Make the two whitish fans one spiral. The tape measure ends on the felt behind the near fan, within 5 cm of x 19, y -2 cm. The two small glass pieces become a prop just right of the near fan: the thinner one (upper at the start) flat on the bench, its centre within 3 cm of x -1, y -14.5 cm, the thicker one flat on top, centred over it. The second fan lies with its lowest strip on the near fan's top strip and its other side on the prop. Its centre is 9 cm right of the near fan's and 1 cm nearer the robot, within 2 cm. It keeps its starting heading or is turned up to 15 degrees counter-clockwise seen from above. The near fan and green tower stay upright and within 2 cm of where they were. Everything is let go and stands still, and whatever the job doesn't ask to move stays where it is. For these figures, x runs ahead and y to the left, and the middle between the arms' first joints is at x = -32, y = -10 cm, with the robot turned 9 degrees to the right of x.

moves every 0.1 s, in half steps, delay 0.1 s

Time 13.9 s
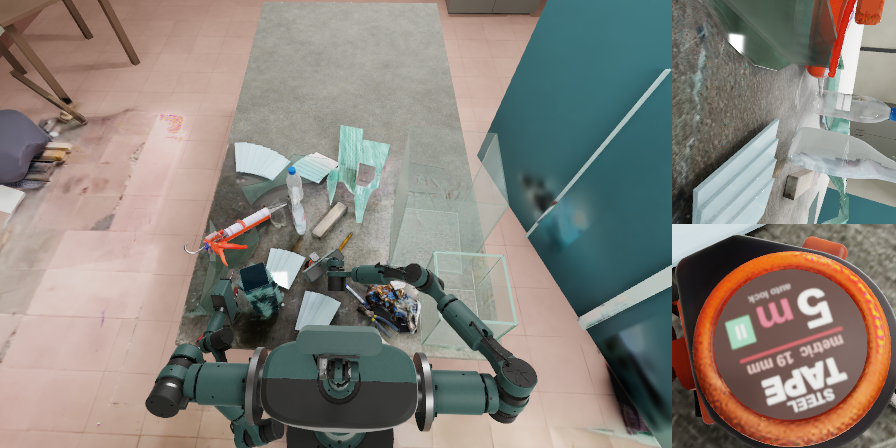C558 R471831406468587537577500564067e551733351 L397815386506538592499407538086e432801258

R498510499
R500508500
R500504500500498500515
R500502500500498500515
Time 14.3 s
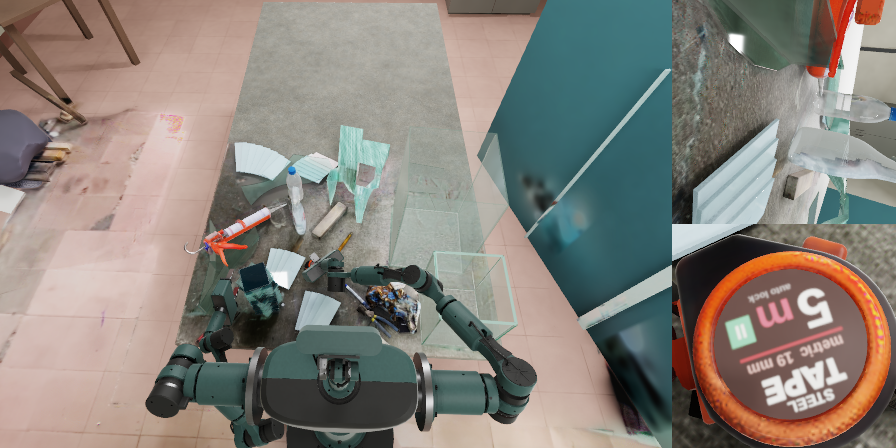C558 R470832407468587538576500565071e551734351 L397815386506538592499407538086e432801258

R500500500500500500510
hold
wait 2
R502488497
R504478493
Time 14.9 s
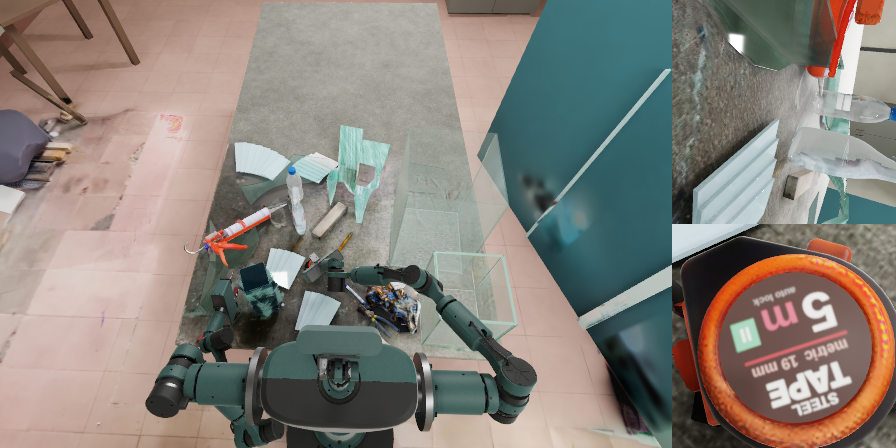C558 R470832406468587537576500565082e551733351 L397815386506538592499407538086e432801258

R505474496
R507472497
R506472494
R505480496
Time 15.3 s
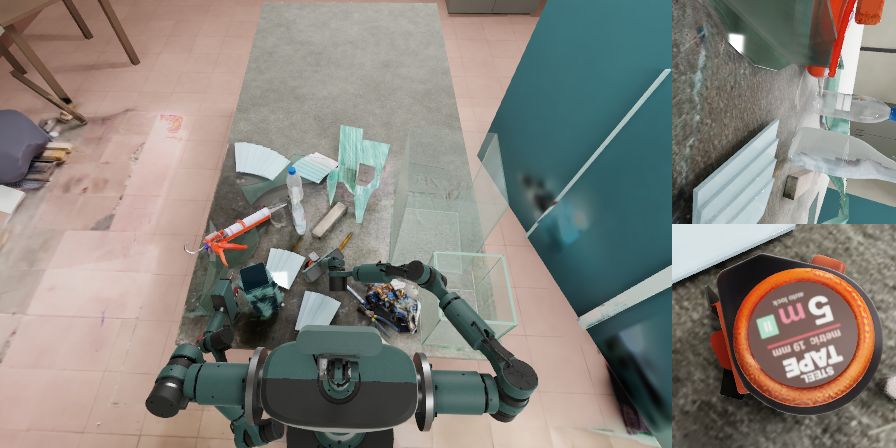C558 R470825405467587537576501565082e553727352 L397815386506538592499407538086e432801258

R505480496500500500480
R506474494500500500480
R504482498500500500493
R502496501
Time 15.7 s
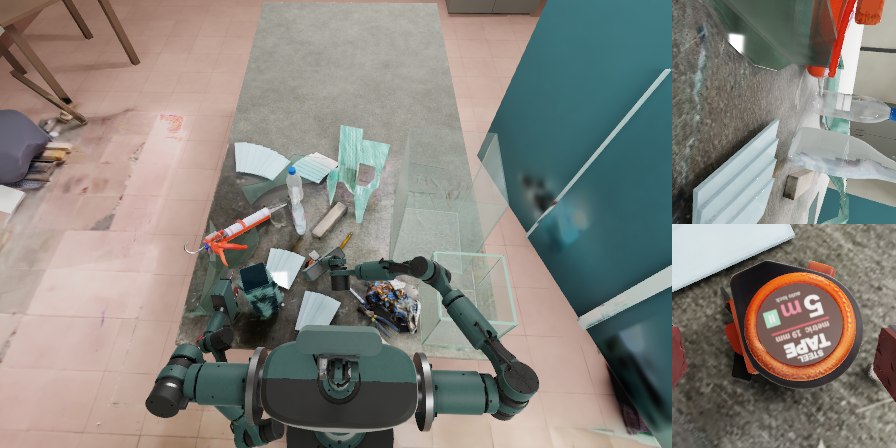C558 R471821404467587537576500565063e554723353 L397815386506538592499407538086e432801258

hold
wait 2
R504500500e502496501
R514502500498506499500e506494501
R528502501497512498500e511490505
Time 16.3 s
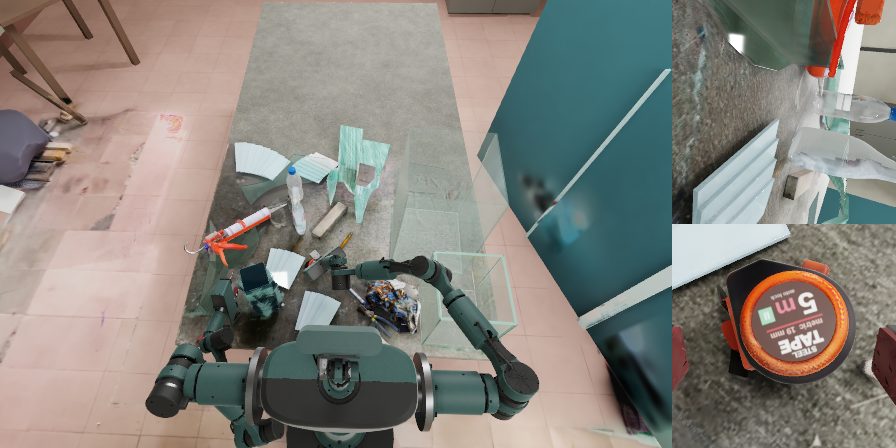C558 R473822404468587537577501564063e555721353 L397815386506538592499407538086e432801258

R544504501497518498500e517484506
R557504503497522498500e521480508
R568504500496526495500e524476508
R579502502496530495500e526474507
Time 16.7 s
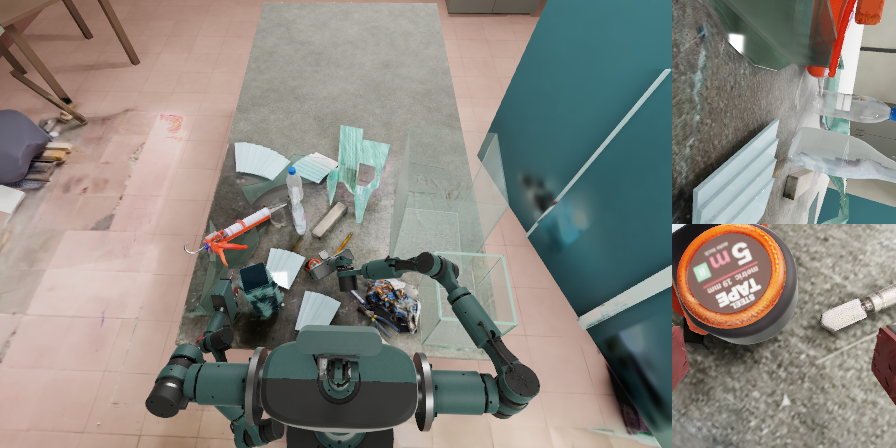C558 R485822404476589539587501549063e559718355 L397815386506538592499407538086e432801258

R584502501498532496500e531472507
R590498499498534496500e532470506
R594494500499536497500e533466504
R595492498501538498500e533466504
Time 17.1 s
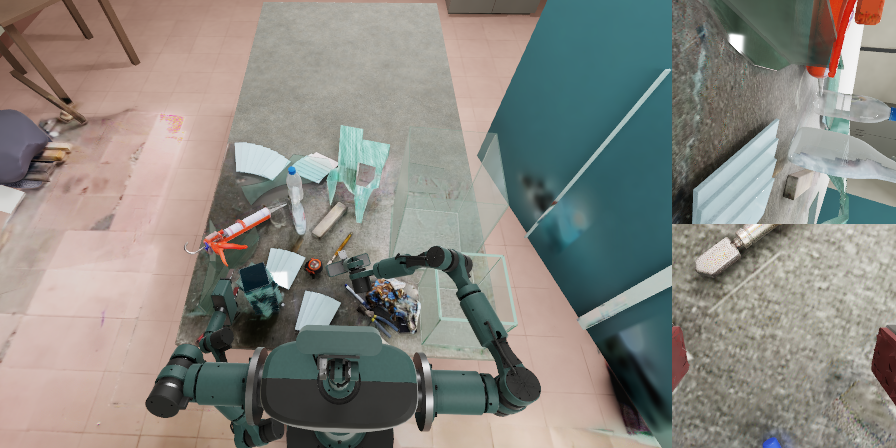C558 R504822403489590542597500524063e566711356 L397815386506538592499407538086e432801258

R594490497501538498500e534468502
R592486496501536498500e532468501
R584486494503532499500e532468498
R574486492504530500500e527472498
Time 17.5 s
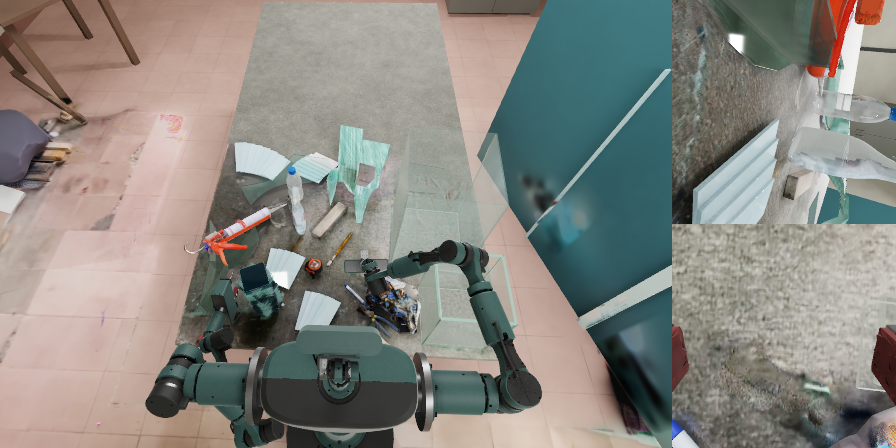C558 R523820402502590544600499497062e573704356 L397815386506538592499407538086e432801258

R563486490503526502500e524476499
R551488494503520502500e521480497
R538492495503516499500e513486498
R523494498503510499500e507494500
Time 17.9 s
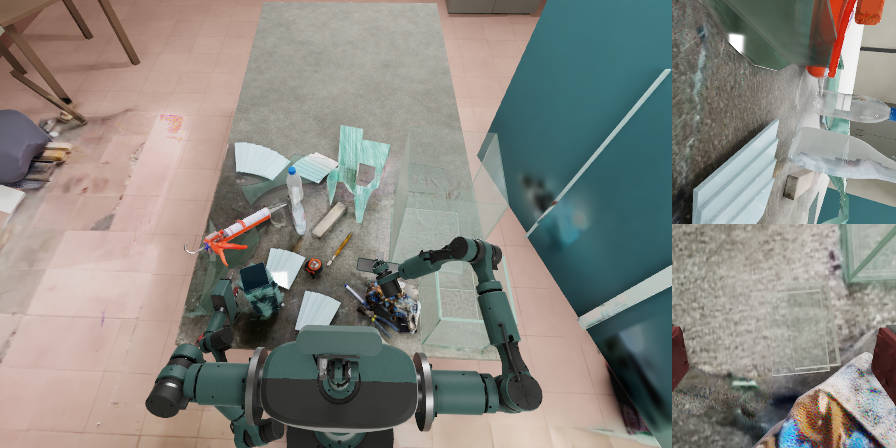C558 R535817401509589545598500480062e577700356 L397815386506538592499407538086e432801258

R508498498e503496499
hold
hold
hold
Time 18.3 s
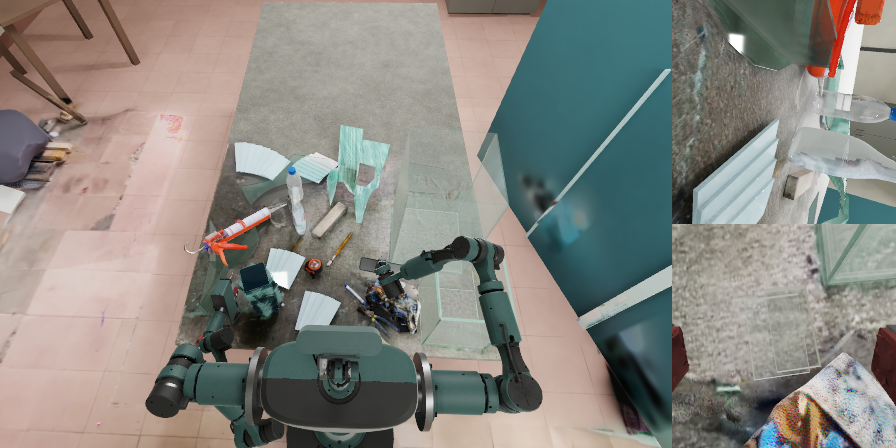C558 R536817400510588546598500478062e578700356 L397815386506538592499407538086e432801258

hold
R499512502496496500500
R500524504493492500500
R500528507493490503500
R500528507494490501500
R501518503496494500500
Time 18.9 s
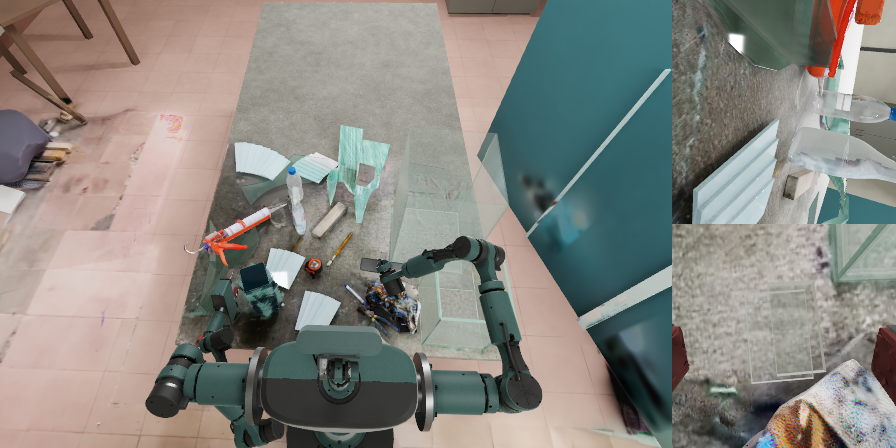C558 R536822402506590542599500485062e580703357 L397815386506538592499407538086e432801258

R501518503494494501500
R501524506494492501500
R501526506494492501500
R500526504493492500500
